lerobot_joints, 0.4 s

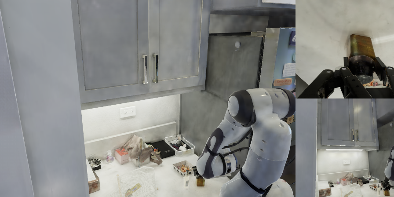R joints -28 -7 1 -170 -8 189 3, 392 -180 57, 39 -18 -90, 40 91 -1, 46. Camera -325 714 851, 77 -56 -30, -59 -81 0
{"j1.pos": -28.4, "j2.pos": -6.9, "j3.pos": 1.2, "j4.pos": -169.6, "j5.pos": -8.0, "j6.pos": 188.7, "j7.pos": 3.3, "grip.pos": 52}

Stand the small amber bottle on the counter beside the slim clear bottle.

{"j1.pos": -27.8, "j2.pos": -4.1, "j3.pos": 0.8, "j4.pos": -167.2, "j5.pos": -9.2, "j6.pos": 190.5, "j7.pos": 4.5, "grip.pos": 7}
